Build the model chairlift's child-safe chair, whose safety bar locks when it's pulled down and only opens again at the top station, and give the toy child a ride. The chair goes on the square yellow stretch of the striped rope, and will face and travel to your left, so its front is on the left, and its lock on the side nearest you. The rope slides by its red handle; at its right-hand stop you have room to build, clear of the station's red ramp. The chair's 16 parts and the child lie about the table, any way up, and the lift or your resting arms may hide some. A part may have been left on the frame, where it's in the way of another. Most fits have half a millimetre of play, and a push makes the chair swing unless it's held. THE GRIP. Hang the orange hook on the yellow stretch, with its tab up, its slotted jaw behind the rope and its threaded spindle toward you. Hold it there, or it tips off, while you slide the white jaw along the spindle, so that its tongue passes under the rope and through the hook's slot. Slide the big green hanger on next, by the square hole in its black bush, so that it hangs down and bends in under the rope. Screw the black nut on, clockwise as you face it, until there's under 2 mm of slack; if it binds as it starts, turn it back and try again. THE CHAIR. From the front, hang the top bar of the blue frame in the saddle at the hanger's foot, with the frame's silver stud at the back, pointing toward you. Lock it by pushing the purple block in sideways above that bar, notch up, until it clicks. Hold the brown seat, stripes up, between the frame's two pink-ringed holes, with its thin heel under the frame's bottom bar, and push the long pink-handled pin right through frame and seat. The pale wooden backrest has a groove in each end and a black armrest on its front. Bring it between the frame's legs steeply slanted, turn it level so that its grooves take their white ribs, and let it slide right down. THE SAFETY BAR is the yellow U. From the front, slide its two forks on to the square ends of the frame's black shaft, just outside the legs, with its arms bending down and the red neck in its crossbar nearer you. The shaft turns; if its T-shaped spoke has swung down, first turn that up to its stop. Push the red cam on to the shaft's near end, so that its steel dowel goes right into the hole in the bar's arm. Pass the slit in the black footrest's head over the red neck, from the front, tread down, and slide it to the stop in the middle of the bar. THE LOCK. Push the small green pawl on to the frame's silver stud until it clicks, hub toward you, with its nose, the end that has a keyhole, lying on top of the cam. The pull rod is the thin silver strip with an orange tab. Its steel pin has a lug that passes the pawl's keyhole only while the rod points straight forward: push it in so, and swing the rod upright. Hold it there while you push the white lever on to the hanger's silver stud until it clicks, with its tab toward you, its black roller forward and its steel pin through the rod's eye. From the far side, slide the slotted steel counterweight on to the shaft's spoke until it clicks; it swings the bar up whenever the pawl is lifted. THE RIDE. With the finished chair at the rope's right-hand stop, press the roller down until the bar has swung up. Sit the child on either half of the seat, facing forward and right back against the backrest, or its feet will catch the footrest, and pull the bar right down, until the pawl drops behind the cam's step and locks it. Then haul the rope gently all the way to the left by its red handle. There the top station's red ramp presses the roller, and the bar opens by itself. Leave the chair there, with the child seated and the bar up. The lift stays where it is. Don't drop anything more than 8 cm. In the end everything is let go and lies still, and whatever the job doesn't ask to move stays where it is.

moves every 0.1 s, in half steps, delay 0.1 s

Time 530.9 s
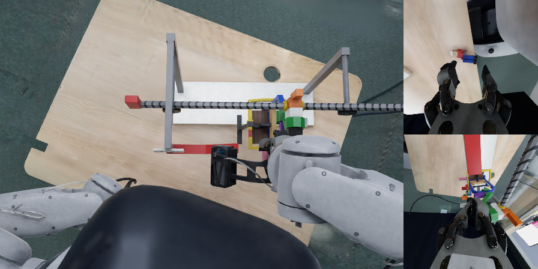C581 R534687275498597526501474597000e601614219 L463750241519597488448500415054e374671236

R494514500e490482509
R494516500e490476509
R498512501
R498508501
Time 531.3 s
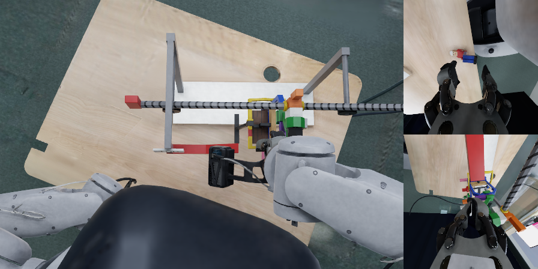C581 R533690275498597526501475597000e600612220 L463750241519597488448500415054e374671236

hold
hold
hold
hold
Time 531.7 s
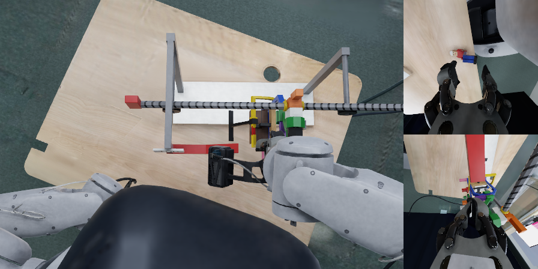C581 R533690275498597526501474597000e600612220 L463750241519597488448500415054e374671236

hold
hold
hold
hold
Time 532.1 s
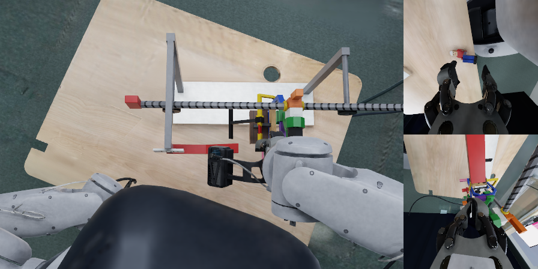C581 R532691275498597526501474597000e600612220 L463750241519597488448500415054e374671236

hold
hold
hold
hold
